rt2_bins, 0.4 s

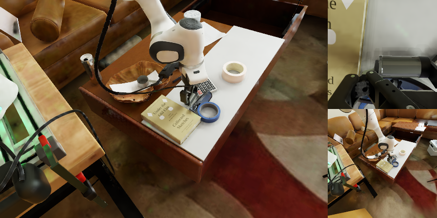R 567 -192 35, 2 0 -100, 96 29 2, 71. Camera 141 -592 699, 36 51 -78, 75 -65 -9

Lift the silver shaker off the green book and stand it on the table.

0 127 143 131 128 128 189 165
